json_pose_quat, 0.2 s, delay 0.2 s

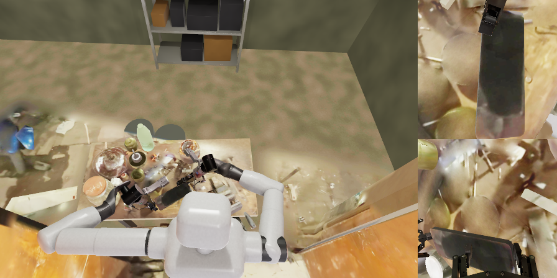R 367 139 52, -9 56 -83, 43 -72 -54, 62. L 246 293 31, 14 -19 -97, -77 -64 1, 0. Camera -120 -4 1319, 53 1 -85, 5 -100 2
{"right": {"position": [0.367, 0.139, 0.052], "rotation": [0.295, -0.928, -0.225, -0.023], "gripper": 0.062}, "left": {"position": [0.246, 0.293, 0.031], "rotation": [0.057, 0.900, -0.420, 0.106], "gripper": 0.000}}

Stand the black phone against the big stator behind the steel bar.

{"right": {"position": [0.389, 0.117, 0.077], "rotation": [0.302, -0.939, -0.159, -0.041], "gripper": 0.060}, "left": {"position": [0.302, 0.269, 0.054], "rotation": [-0.008, 0.848, -0.503, 0.165]}}
